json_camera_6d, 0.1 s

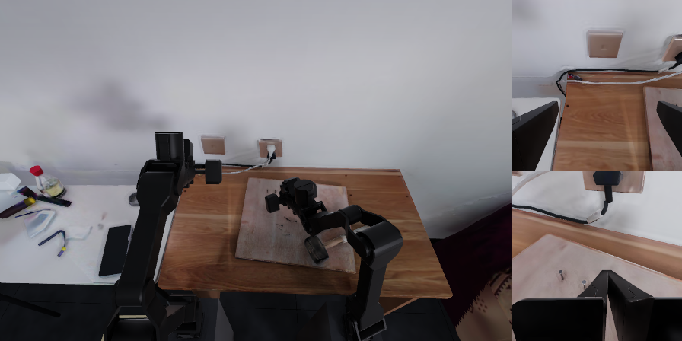R 101 66 959, -33 -37 87, 93 -28 23, 0. L -180 -9 732, 2 -17 99, 100 1 -1, 86. Camera 838, 0 -63 -77
{"right": {"position": [0.101, 0.066, 0.959], "rotation": [-0.154, -0.885, -0.439, 0.932, -0.278, 0.234], "gripper": 0.000}, "left": {"position": [-0.180, -0.009, 0.732], "rotation": [0.009, -0.985, -0.170, 1.000, 0.012, -0.014], "gripper": 0.086}}

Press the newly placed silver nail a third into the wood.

{"right": {"position": [0.101, 0.068, 0.961], "rotation": [-0.154, -0.885, -0.440, 0.931, -0.279, 0.235], "gripper": 0.000}, "left": {"position": [-0.180, -0.009, 0.732], "rotation": [0.008, -0.985, -0.171, 1.000, 0.011, -0.014], "gripper": 0.086}}
